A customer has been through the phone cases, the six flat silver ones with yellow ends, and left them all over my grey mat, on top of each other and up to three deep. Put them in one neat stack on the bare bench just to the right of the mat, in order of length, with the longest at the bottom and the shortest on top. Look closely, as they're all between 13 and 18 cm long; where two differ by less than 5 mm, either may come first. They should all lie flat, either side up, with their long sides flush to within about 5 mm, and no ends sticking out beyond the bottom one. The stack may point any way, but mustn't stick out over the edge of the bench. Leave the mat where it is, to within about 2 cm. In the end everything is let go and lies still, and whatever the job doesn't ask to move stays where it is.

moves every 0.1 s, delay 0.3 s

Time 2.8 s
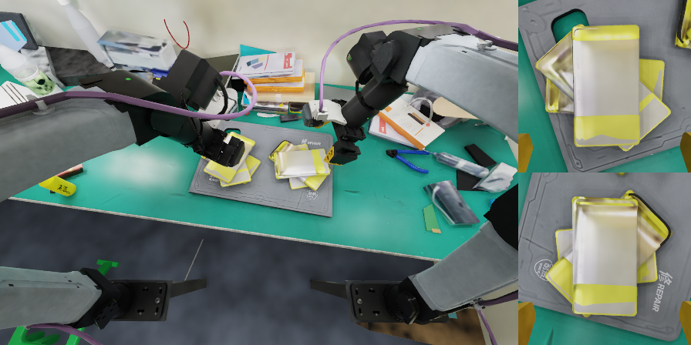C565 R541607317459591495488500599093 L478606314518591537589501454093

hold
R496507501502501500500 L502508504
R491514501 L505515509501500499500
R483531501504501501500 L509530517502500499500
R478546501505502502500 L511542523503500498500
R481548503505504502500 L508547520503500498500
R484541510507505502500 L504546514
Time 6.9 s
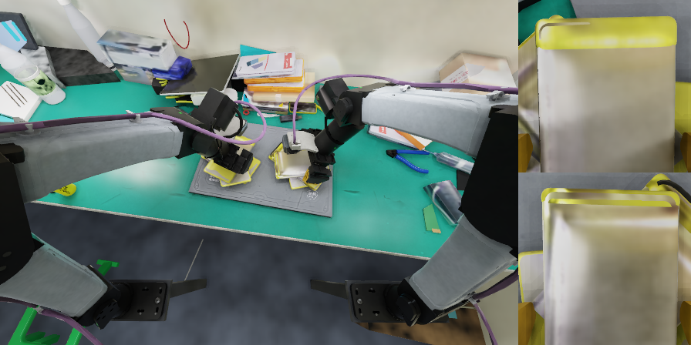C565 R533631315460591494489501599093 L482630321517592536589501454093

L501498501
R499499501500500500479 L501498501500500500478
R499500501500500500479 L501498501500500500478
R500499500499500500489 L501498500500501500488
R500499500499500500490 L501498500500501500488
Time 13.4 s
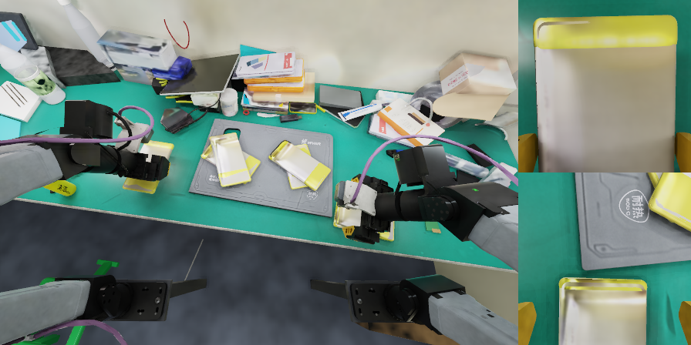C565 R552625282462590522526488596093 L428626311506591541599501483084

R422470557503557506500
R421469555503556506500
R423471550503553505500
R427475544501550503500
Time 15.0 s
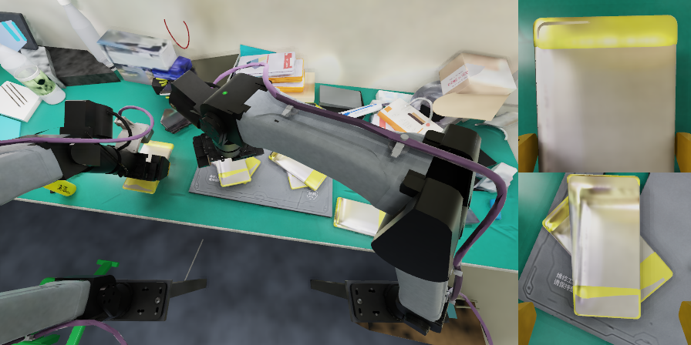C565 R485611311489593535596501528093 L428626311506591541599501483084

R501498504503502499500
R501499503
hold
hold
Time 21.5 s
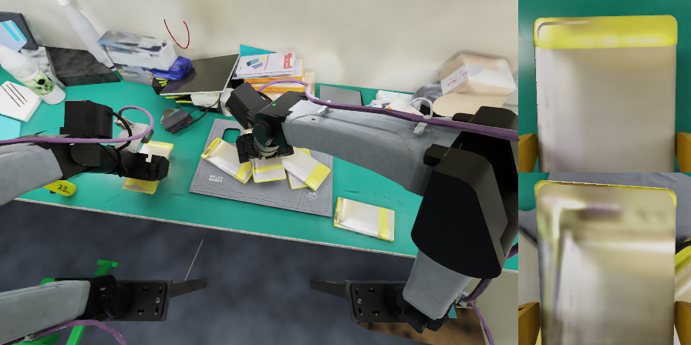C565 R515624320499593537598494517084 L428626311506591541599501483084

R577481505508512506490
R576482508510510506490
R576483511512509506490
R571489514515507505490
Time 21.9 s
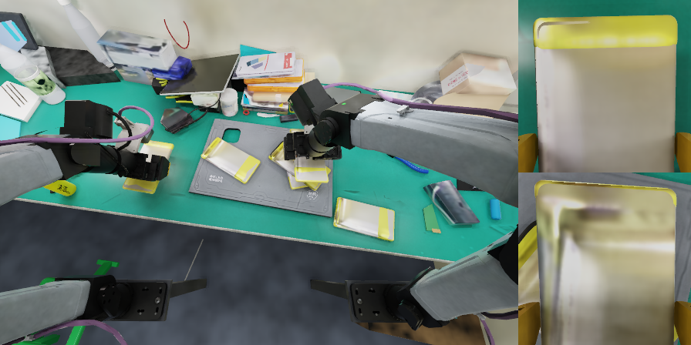C565 R548624320506593535600495497084 L428626311506591541599501483084

R567495517516505504490
R542507516516501503490
R521513517516498503490
R501510516513495503490
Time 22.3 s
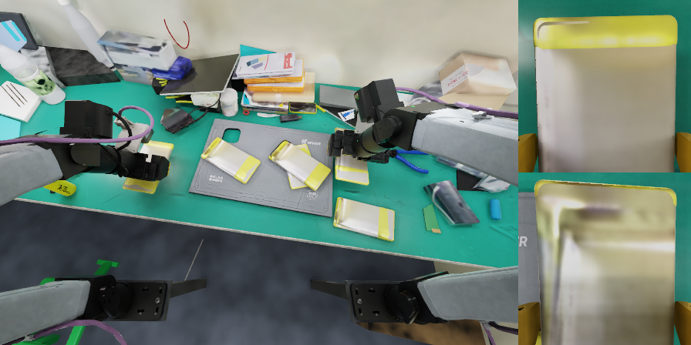C565 R574626320511593536598495482084 L428626311506591541599501483084

R492506516510495503490
R492504512507496503490
R493505505504497502490
R494505501502498502490
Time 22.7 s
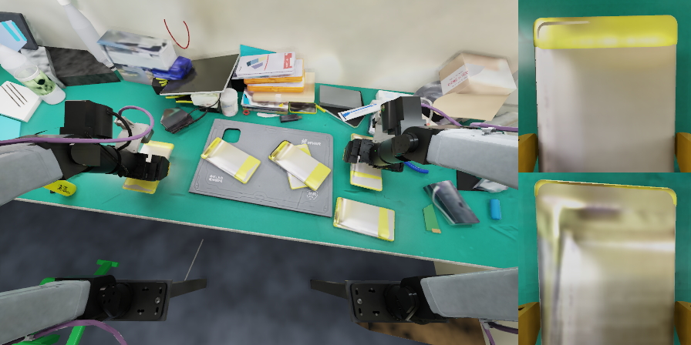C565 R581633320511591540598497482084 L428626311506591541599501483084

R494505498501498502490
R494502499502499502490
R494500500503499502490
R494499501503499503490
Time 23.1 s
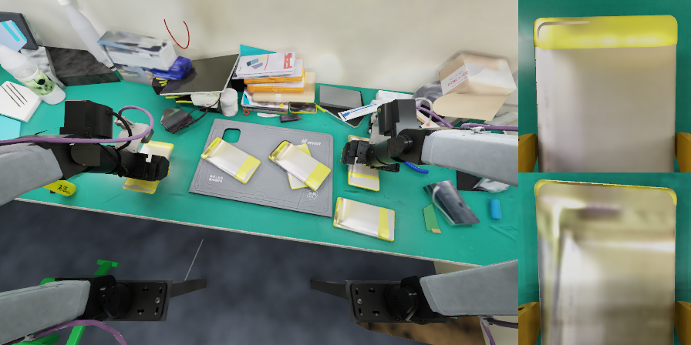C565 R581636320510592539598496483084 L428626311506591541599501483084

R494498501503499503490
R494498501503499502490
R494498501503499502490
R495498502503499502490
R496496504504499502490
R497494506504500502490
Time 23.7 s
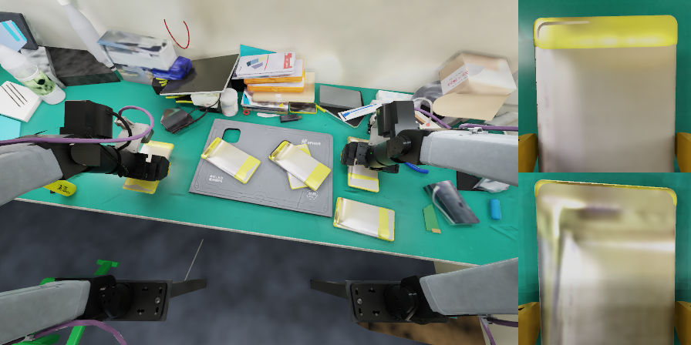C565 R581637319510592537599497483084 L428626311506591541599501483084

R498494505504500501490
R498494504
R500495502
R500495501
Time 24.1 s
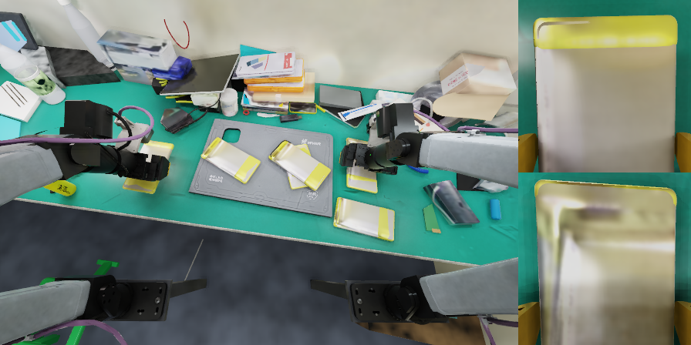C565 R580637320508592539599498484084 L428626311506591541599501483084

R500495501
R500496501
R500498500
hold
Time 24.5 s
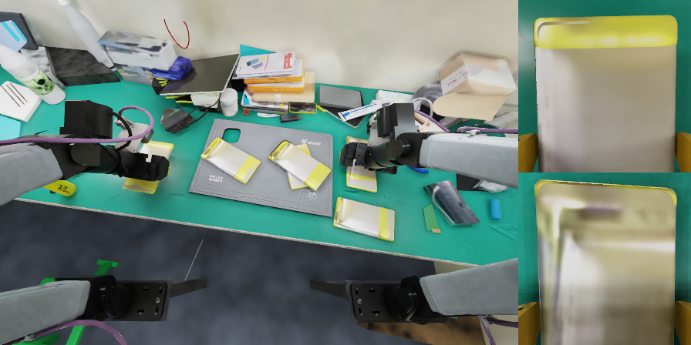C565 R580637320508591540599499484084 L428626311506591541599501483084

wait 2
R500503498498500500490
R501506498
R501507497497500500490
R500509497497500500490
R500509497497500500514
R500509497497500500511
R500509497497500500508
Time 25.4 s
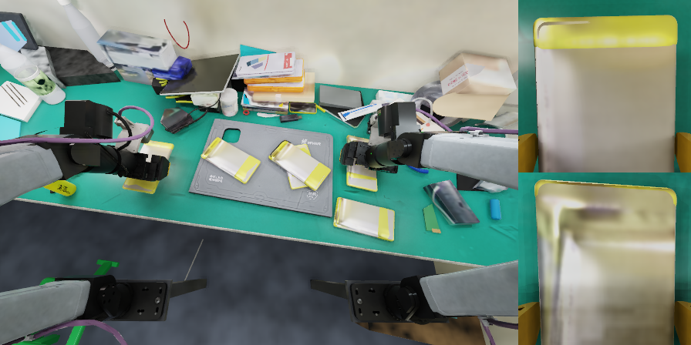C565 R580636321508591541599499484084 L428626311506591541599501483084

R501509497497500500500
R501508497497500500500
R500508497497500500500
R499498500500500500500
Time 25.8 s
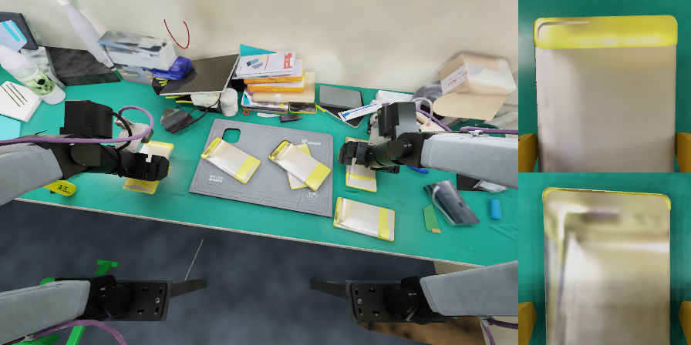C565 R580636321508591541599499484093 L428626311506591541599501483084

R499486503504500500500
R500472507508500500500
R500460510512500501500
R485451507511492501500
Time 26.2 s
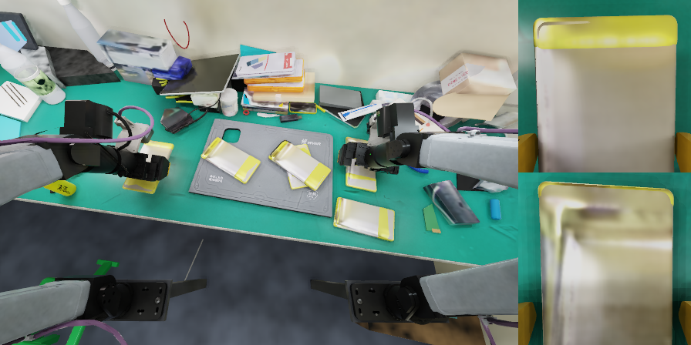C565 R580637320508591540599499484093 L428626311506591541599501483084

R471450503508483500500
R447461496502468499500
R430470493499455498500
R423478491499447497500
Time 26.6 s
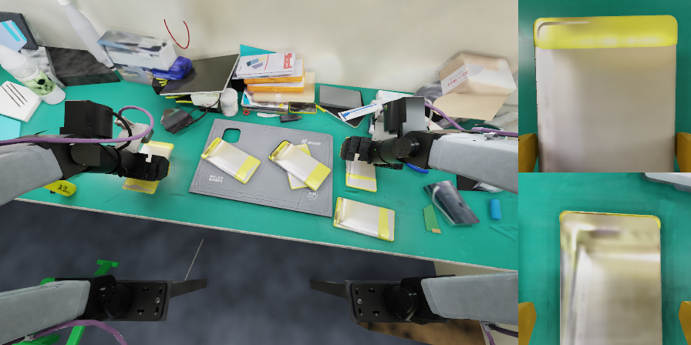C565 R575627322504588548600501491093 L428626311506591541599501483084

R424482489499443497500
R424489489499444496500
R422496489498445495500
R436510489498456496500
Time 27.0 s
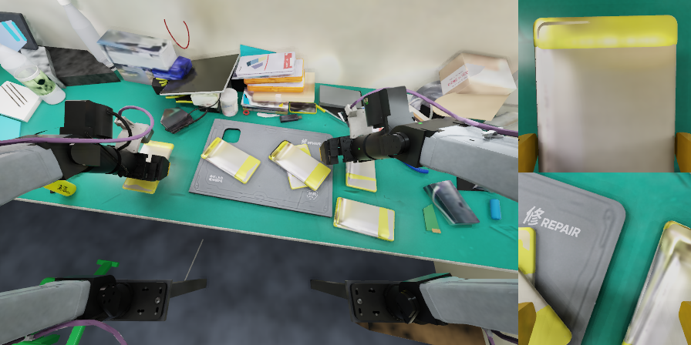C565 R553622320482588544592499540093 L428626311506591541599501483084

R452518490499468497500
R476517493499481498500
R488510499499489499500
R492502502501493500500
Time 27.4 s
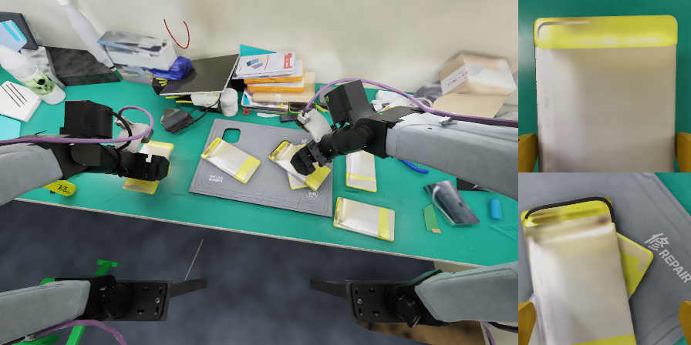C565 R535626318470590531570498572093 L428626311506591541599501483084

R492497503502495501500
R492494503502496502500
R493494503502496502500
R493495503502496501500
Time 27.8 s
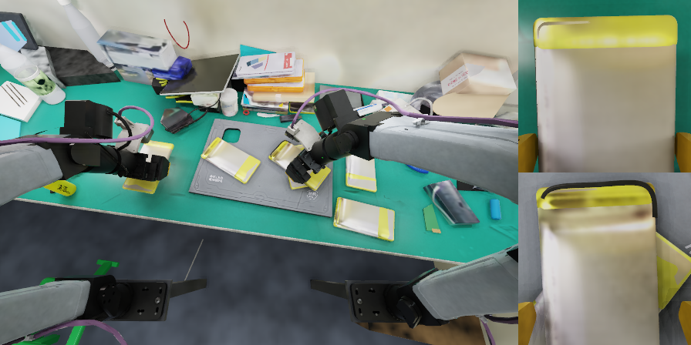C565 R534630317470591528565498576093 L428626311506591541599501483084

R493495502502496501500
R494495503502497501500
R494495503
R496495504
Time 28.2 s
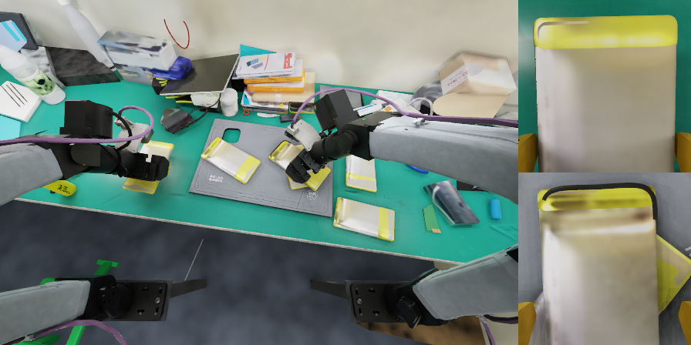C565 R533630317470591528564498576093 L428626311506591541599501483084

R497496503
R499498501
hold
hold
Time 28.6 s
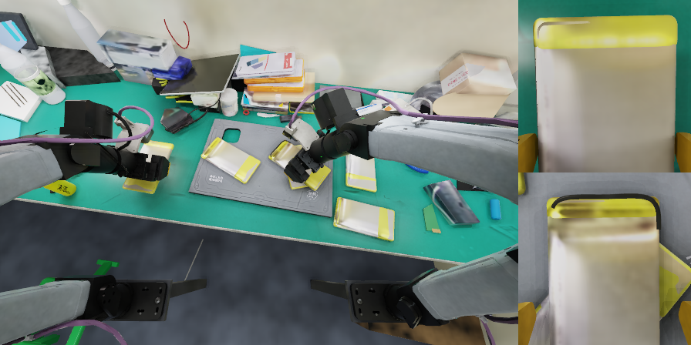C565 R532629317468590528563498578093 L428626311506591541599501483084

hold
R504493498
R507485496
R513467491498500500500
R520449486
R522438483498500499500
R526438482
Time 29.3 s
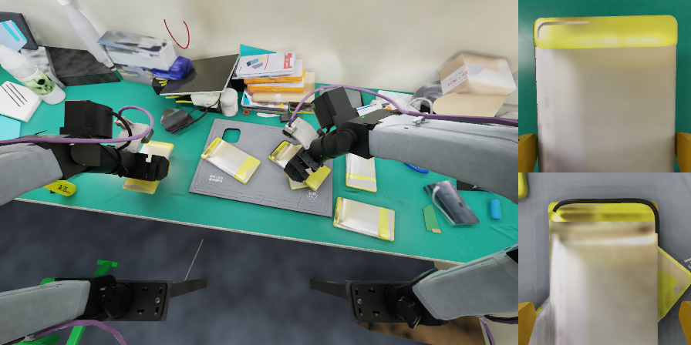C565 R532628317468591527562498578093 L428626311506591541599501483084

R524456480496501498500
R522473478494501497500
R518488480493501497500
R514492485495501498500
